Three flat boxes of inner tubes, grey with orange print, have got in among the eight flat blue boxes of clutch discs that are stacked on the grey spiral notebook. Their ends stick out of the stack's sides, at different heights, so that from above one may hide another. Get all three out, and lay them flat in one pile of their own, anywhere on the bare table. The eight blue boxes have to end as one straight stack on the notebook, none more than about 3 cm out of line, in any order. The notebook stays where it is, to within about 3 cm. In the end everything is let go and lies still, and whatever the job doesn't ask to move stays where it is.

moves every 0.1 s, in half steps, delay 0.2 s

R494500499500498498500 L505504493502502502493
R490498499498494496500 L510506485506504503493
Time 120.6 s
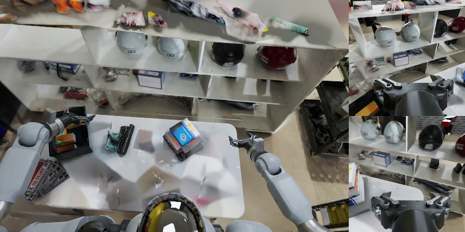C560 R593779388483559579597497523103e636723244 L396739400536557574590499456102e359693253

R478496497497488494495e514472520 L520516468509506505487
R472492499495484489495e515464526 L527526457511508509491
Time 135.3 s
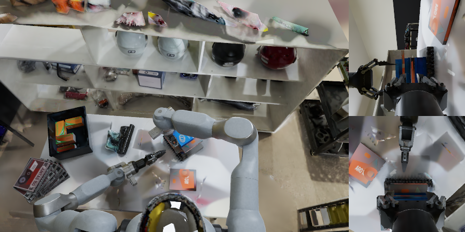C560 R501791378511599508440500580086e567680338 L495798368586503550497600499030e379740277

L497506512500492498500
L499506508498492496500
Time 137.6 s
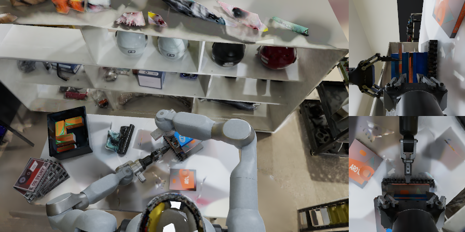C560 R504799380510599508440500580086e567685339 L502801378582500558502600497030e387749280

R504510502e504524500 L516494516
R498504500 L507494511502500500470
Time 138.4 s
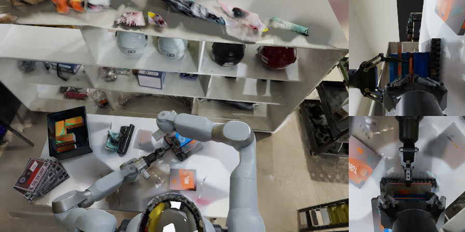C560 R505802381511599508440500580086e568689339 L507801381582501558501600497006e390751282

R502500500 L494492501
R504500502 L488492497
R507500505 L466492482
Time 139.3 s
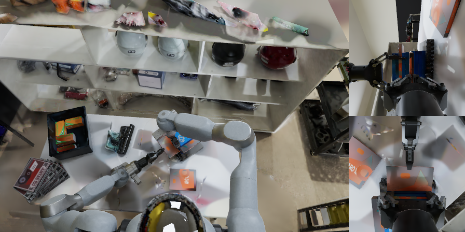C560 R504802381509599508439499579086e569690339 L494801373582501557500600498006e382744276

R517506506 L435498452
R517508506 L438502448
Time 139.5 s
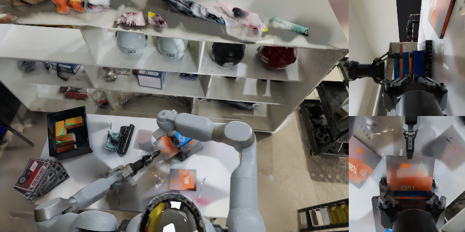C560 R504801382509599508439499579086e569691339 L488800369582500557501600498006e379742273

R514506504 L444502445500502500494
R508502503 L458498451
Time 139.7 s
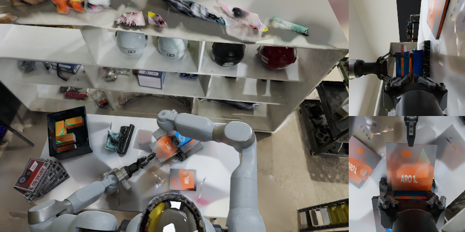C560 R504802382509599508439499580086e570691339 L481800365582501558500600499006e375738270

R495498495 L489504440498514502495
R485498488 L517506425495524505495
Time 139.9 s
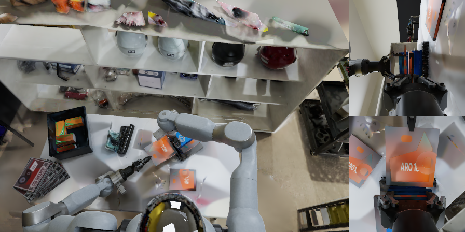C560 R505802382510599508440500580086e570691339 L475800360582500557500600499006e373734268

R482482486 L539504430495528507495
R480464485 L549500441497528508495
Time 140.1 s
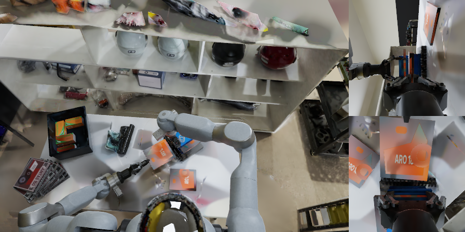C560 R505802382511599508441500581086e569691339 L475801354585502552499600499006e371731268

R481456492 L554496450500526504495
R487446492504500502491 L552498452497526506495e504506502
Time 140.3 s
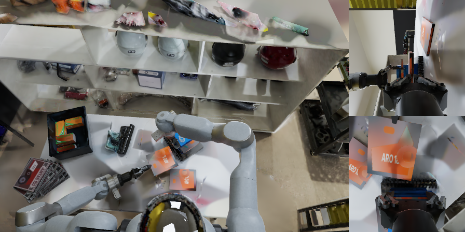C560 R504801380511599508441500581086e569690339 L479802347590506543495600497006e370730268

R495436491504500502491 L557500448497526506495
R497432494503498504493 L554494452498524504495
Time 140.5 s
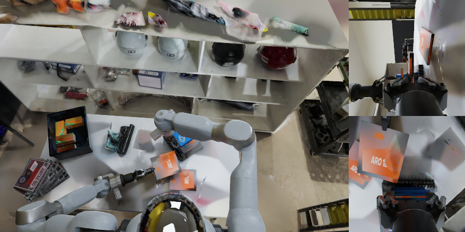C560 R503796379511599509441500581085e569687339 L484802342594508534492600497006e370730269

R507446495511498509492 L562506457497528506495
R519460490518498514493 L568510472499530508495
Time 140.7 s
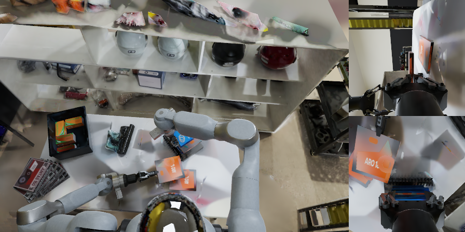C560 R502790379510599510441498581079e571684338 L489802337596511526490599497006e371731270

R520474486516498514495 L554508484500522504495
R524480483518496516492 L549520498498520504495
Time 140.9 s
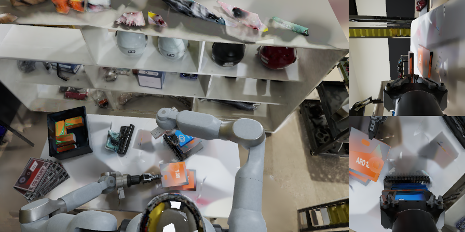C560 R504785379506599515441492580075e576681337 L495803332598514515486599497006e372733272

R528480485524496521493 L550534506497522508495
R526486483518496516495 L541524511500516504495
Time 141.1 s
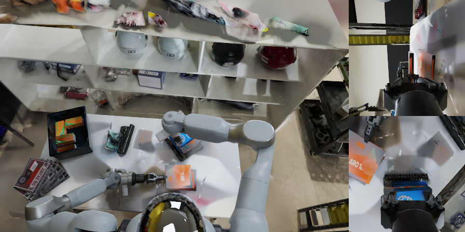C560 R506783378501598521441483579071e585680334 L501805331599515507485599498006e375736275

R523488479518496516492 L521522509500508502495
R524486483522496519493 L512526501498506502495e514502534
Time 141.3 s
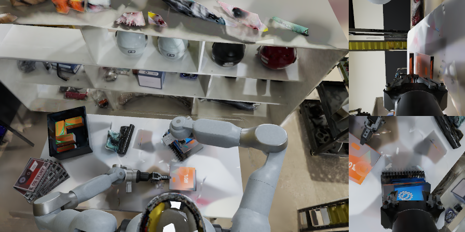C560 R510781378495595530442473577067e594681330 L506807331598518500482598499006e379740279

R526490481516498516495 L510518501e510496535
R518492482512498514495 L505508505
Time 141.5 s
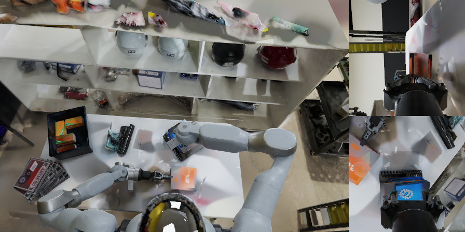C560 R512780378489592537443464574063e602682326 L507810332598519497481598499006e381741282

R516492486513498512500e547504463 L502504498
R516494488511498509500e540502467 L504500498
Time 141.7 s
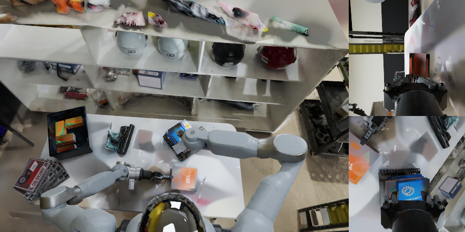C560 R515779377484589542445456571060e609684322 L508812332598519496481598499006e382741285

R514496488509498507500 Le500490518
R511494491509498509500 Le499488522
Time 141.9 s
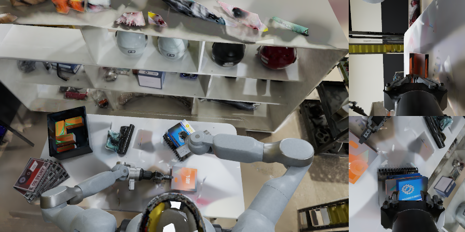C560 R516778376480586546447451569057e613685318 L508812332598519496481598499006e382741285

R511498489507498509500
R511498489507498507500
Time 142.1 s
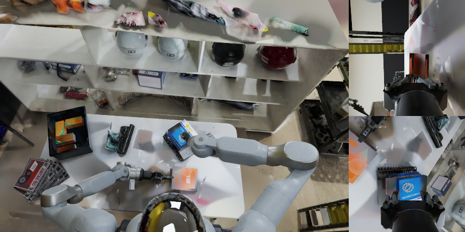C560 R518777376478584549448447567057e617685315 L509812332598519496481598499006e382740286

R507498489507498505500
R501500490 L500504496
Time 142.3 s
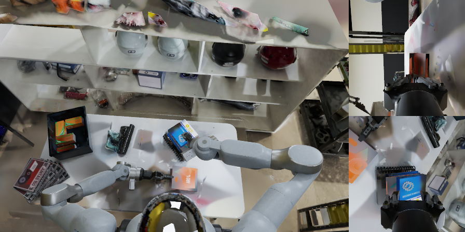C560 R519777375475582552449443565057e620686312 L509812333598519496481598499006e382740287

R499500494 Le498490514
Le498490514
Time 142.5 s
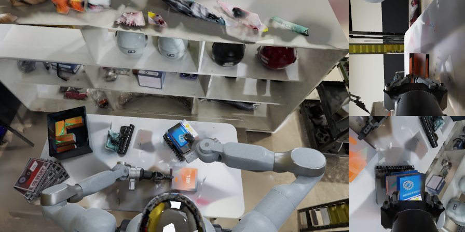C560 R520777375474580554449441563057e621687310 L509812332598519496481598499006e382739287

L500498504
hold
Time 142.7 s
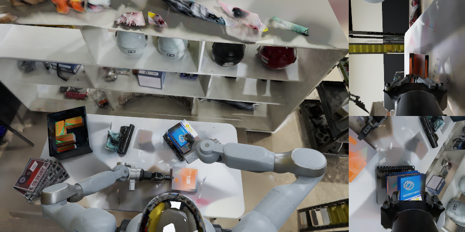C560 R520777374474580554449441563057e622687310 L509812332598519496481598498006e382739288

hold
hold
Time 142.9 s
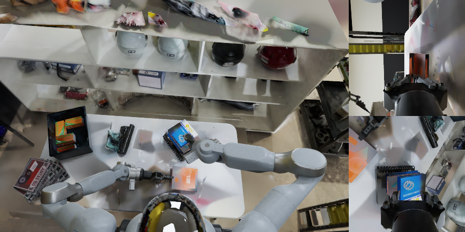C560 R520777374474580554449441563057e622687310 L509812332598519496481598499006e382739289

hold
hold
hold
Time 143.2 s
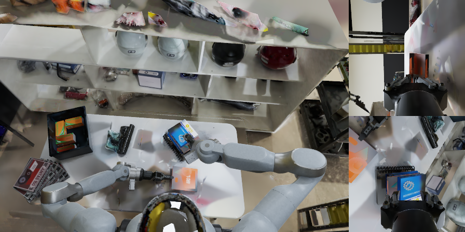C560 R520777374474580554449441563057e622687310 L509812332598519496481598499006e382739289

hold
R506504497503500504500 L498500500502500502517
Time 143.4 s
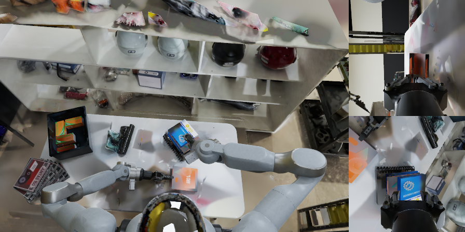C560 R520777374473580554449441563057e622687310 L509812332598519496481598499006e382738289

R511508493507500507500 L498502500502500504517
R522518483513498512491 L496506500501502512514
R525520479516498514491 L492510499500502520505
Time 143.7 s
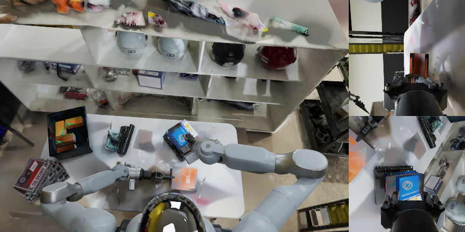C560 R521776375472578556451438561057e623688308 L508812332598519496481598499013e381738289

R533528474516498516490 L466506500502500518500
R529526475516498516494 L442500499503500510500e470456498
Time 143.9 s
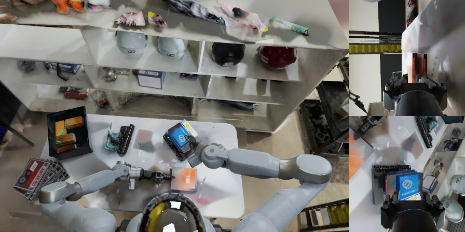C560 R522777374468573560453432557053e627690303 L508814332597525496475597499021e380737289

R533530474516500516492 L435486506498496514500e461440493
R529528473516498516494e531536427 L444466511498492518500
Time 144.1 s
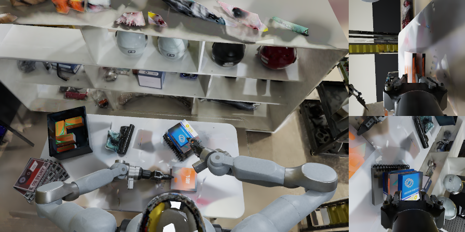C560 R525778373463566565457426551047e632694296 L504813333596529496471596499022e378733288

R531528476514500514492 L479440510497492524508
R530524481512500514494 L505430511495490528508
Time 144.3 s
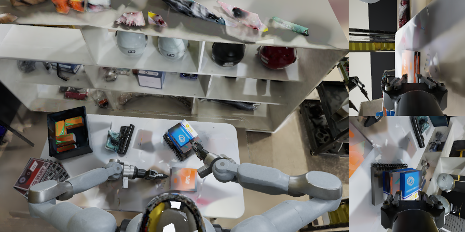C560 R528780371458559569461419545043e635697289 L497812334594535498465594497022e374727288

R522520486509500509500 L519430506498492518506
R528524485511500509495 L529446513497490522514
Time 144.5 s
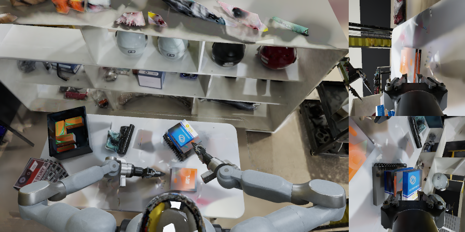C560 R530782369455552573466415540039e638699283 L494807337590544502456590493026e370721286

R528520483516498514495 L535458524494486534513
R535534480516500514500 L550444534496486534522
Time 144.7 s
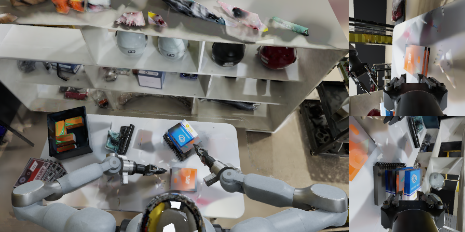C560 R532783368453547575469412536036e639700279 L496802338586550505450586490031e369717285

R530536483516500514500 L553446530496486532515
R517528490509500507500 L533468514498494520510
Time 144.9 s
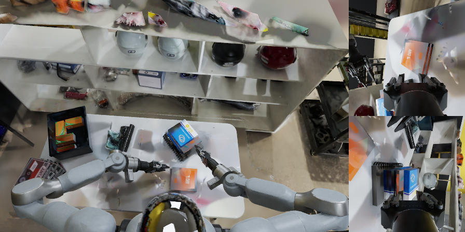C560 R534783367450539577474408529033e639702276 L499798343579561509440579484042e369716288

R509530495509500507500 L530468518498492520515
R498524500516498514500e489544507 L529472530494484532513
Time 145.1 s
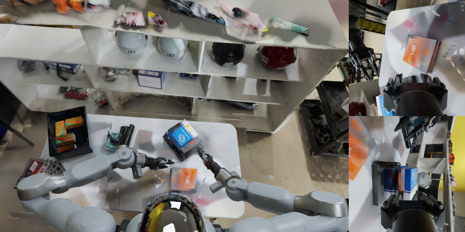C560 R537786365448532579478405524032e639704275 L504793346572569511434572480052e372718293

R502540496516498514500e485556510 L552448536496486534521
R506540499518500514500 L548452538496486534515
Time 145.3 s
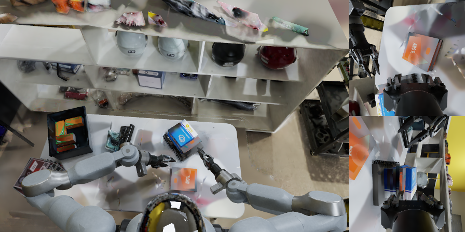C560 R537787365446525580482403519032e639706275 L506792348564576513428565475060e376720299

R502540498518498514500 L545460542496484534513e612514608
R502542500518498514500 L543468545494482536506e622494607
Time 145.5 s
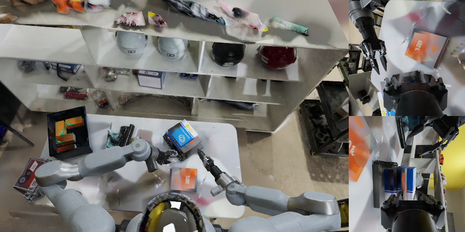C560 R537790365445517582488401512032e637712276 L511787352554583515422556470072e385722309

R504528502509500507500 L527482529495488522500
R502522500506500503500 L526494535498490520500
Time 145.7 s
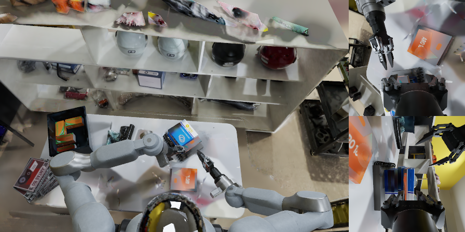C560 R537793365443507582494400504032e635717279 L516783356542589516418545464079e395723320

R500512502507500505500 L529506540494486530500
R498514500505498505500 L536496539497488522500e591438565
